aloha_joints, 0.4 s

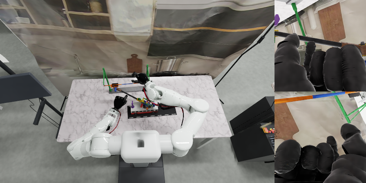R joints -9 -49 0 -106 25 29 -22, 543 51 401, 9 93 -35, -99 6 -8, 26, tips 2 -144 198, -7 -165 188, -12 -132 120, 20 -127 119, 24 -145 107. L joints 88 -40 -50 -106 64 17 28, 464 118 203, 47 -66 -59, 79 2 61, 22, tips -11 142 207, -5 165 192, -15 134 118, 3 130 110, 11 131 104. Camera -185 2 1382, 52 1 -85, -2 -100 -2
[1.535, -0.690, -0.880, -1.854, 1.110, 0.302, 0.482, 0.23, -0.011, 0.142, 0.207, -0.005, 0.165, 0.192, -0.015, 0.134, 0.118, 0.003, 0.130, 0.110, 0.011, 0.131, 0.104, -0.157, -0.860, -0.003, -1.841, 0.437, 0.498, -0.387, 0.26, 0.002, -0.144, 0.198, -0.007, -0.165, 0.188, -0.012, -0.132, 0.120, 0.020, -0.127, 0.119, 0.024, -0.145, 0.107]

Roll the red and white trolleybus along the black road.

[1.575, -0.833, -0.860, -1.630, 1.006, 0.212, 0.676, 0.25, -0.010, 0.143, 0.207, -0.005, 0.165, 0.191, -0.015, 0.134, 0.118, 0.003, 0.130, 0.109, 0.011, 0.131, 0.104, -0.157, -0.860, -0.003, -1.841, 0.437, 0.498, -0.387, 0.28, 0.003, -0.144, 0.197, -0.007, -0.164, 0.187, -0.012, -0.132, 0.120, 0.020, -0.127, 0.119, 0.024, -0.145, 0.107]
